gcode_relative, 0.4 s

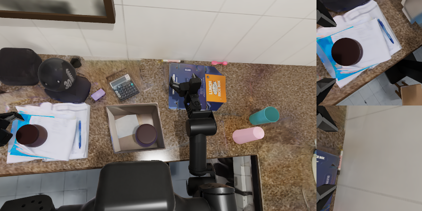R 565 -228 172, 95 15 -26, 15 -99 -1, 107. L 276 507 178, -9 -19 -98, -87 50 -2, 107. Camera 161 -7 992, 27 -11 -96, -3 -99 11

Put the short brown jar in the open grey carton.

T2 G91 G1 X-0.2 Y-2.4 Z-27.3 A0.1 B-0.1 C0.1 S106.2
